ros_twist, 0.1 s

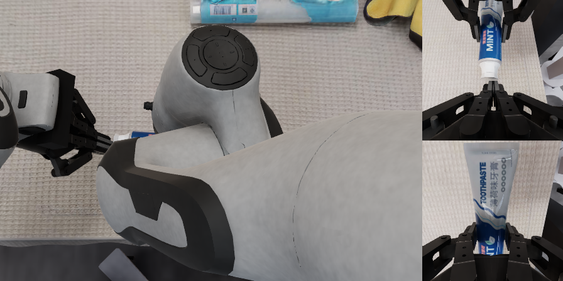R 301 57 105, 0 21 -98, -100 1 0, 35. L 297 159 110, 0 -53 -85, -100 -1 0, 1. Camera 108 -12 851, 26 1 -96, 4 -100 0

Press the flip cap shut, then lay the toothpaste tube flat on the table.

right_twist: {linear: {x: 0.000, y: 0.000, z: 0.000}, angular: {x: 0.00, y: 0.00, z: 0.00}}
right_gripper: {position: 0.000}
left_twist: {linear: {x: 0.000, y: 0.000, z: 0.000}, angular: {x: 0.00, y: 0.00, z: 0.00}}
left_gripper: {position: 0.000}
